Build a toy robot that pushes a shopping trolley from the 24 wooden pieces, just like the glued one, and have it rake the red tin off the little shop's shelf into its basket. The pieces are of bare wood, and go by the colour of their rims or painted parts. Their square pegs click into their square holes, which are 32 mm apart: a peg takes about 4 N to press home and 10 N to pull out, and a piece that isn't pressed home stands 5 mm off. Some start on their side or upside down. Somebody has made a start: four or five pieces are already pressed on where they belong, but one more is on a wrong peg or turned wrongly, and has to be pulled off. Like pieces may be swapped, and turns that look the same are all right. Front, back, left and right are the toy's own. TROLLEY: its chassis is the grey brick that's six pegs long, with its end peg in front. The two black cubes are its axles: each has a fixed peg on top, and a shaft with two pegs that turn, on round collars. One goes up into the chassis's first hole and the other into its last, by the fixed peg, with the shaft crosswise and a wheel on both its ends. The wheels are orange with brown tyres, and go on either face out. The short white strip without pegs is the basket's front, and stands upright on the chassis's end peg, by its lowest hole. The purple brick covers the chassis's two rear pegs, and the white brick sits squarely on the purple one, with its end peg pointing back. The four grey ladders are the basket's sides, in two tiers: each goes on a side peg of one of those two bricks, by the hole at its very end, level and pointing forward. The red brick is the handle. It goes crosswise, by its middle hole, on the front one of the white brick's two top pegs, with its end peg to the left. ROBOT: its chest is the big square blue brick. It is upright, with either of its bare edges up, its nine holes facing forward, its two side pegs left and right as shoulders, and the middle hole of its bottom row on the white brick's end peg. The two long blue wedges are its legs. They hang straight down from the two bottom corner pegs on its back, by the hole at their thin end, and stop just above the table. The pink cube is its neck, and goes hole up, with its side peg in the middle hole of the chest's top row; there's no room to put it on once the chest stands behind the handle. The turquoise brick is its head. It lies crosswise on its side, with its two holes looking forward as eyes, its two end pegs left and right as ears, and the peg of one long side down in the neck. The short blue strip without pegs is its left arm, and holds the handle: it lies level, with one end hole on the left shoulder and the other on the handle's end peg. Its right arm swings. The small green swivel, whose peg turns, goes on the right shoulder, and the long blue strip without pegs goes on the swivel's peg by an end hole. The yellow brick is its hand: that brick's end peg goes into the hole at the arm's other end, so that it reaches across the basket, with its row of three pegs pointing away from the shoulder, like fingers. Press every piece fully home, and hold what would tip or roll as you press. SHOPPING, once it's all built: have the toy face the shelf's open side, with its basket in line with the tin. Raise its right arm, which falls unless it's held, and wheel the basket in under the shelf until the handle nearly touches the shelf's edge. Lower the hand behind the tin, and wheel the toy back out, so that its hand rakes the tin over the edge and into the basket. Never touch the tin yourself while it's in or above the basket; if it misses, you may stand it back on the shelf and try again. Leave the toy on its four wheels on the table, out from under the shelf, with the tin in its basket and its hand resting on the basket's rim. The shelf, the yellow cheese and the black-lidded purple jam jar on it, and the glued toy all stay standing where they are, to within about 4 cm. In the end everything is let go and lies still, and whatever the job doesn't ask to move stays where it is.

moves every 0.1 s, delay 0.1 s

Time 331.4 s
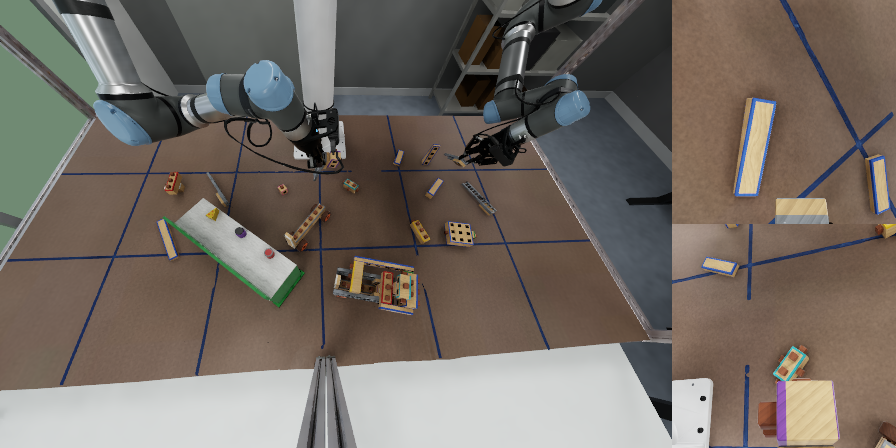C565 R496631369530591528503529404032 L636655393465591521423459548032

L475494494495506505490
L475494494495506505490
L479495495496505504490
L479495495496505504490
L479496495496505505490
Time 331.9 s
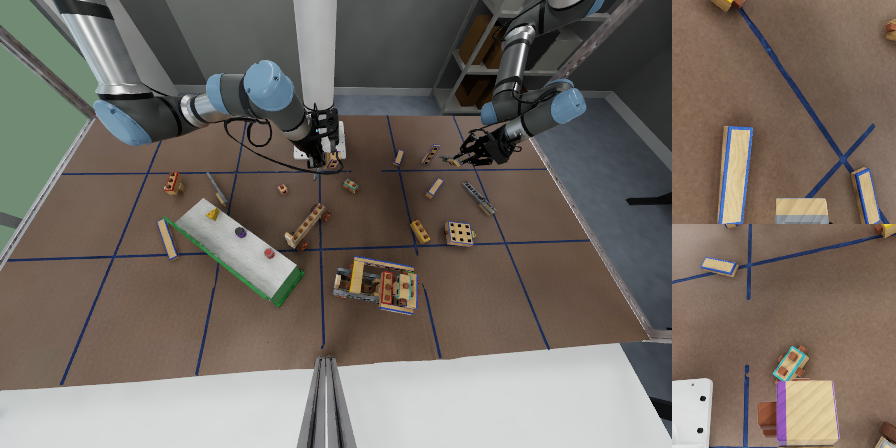C565 R496631369530591528503529404032 L628653391461590519428458555031

L478496495496505505490
L477495494496505505490
L476495494496505505490
L475495494495505505490
L475495494495505505490
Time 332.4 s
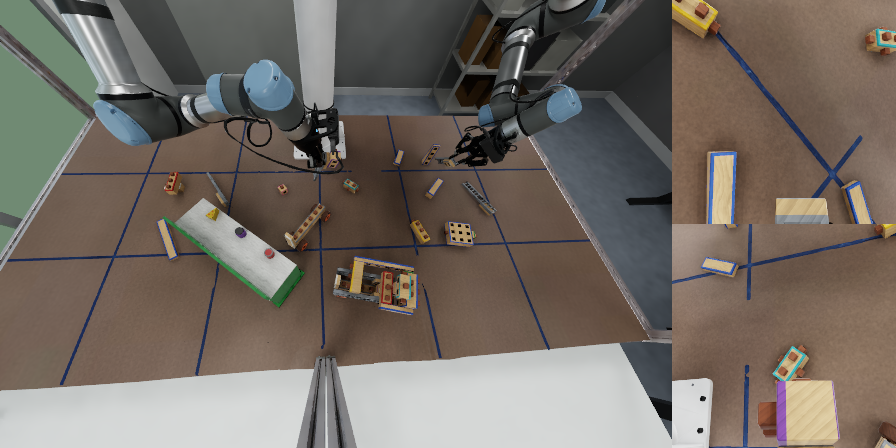C565 R496631369530591528503529404032 L622652389458589517432457560031

L477495495496505505490
L478496495496504505490
L478496495496504505490
L477496495496504505490
L476496495496505505490
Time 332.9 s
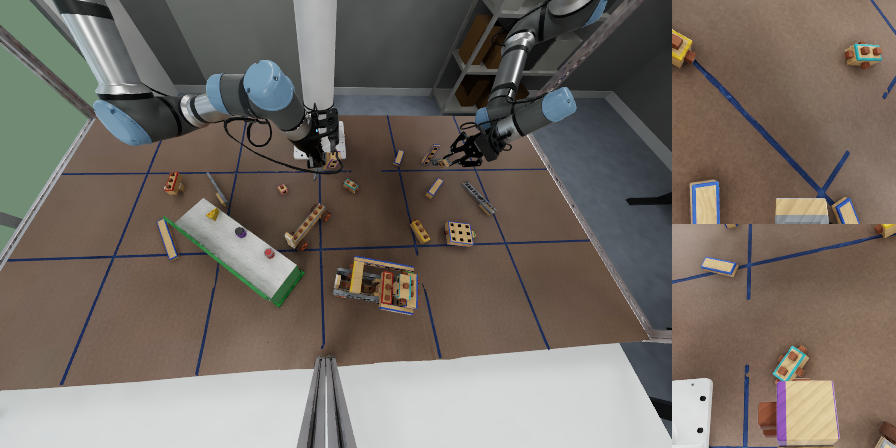C565 R496631369530591528503529404032 L615650387454587515438456565031

L476496494495505505490
L476496494495505505490
L476496494495505505490
L478496495496504504490
L478497495496504504490
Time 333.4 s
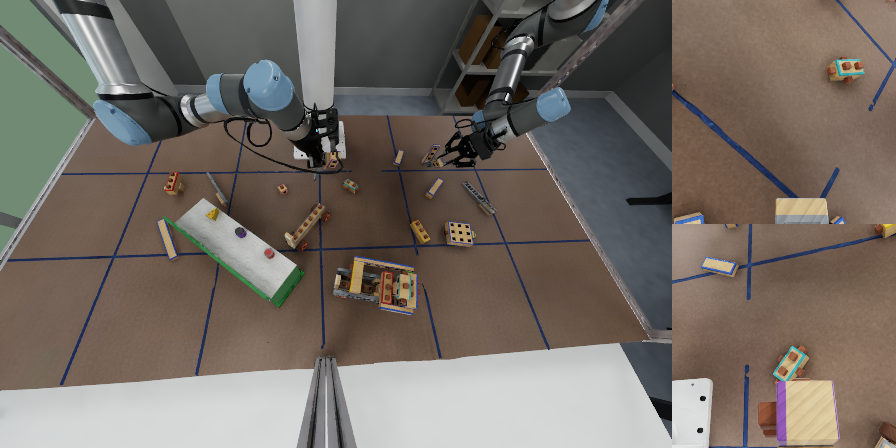C565 R496631369530591528503529404032 L608649386450586513443456570031

L477497495496504504490
L476497495496504505490
L476496495496504505490
L476496495496504505490
L476496494496504505490
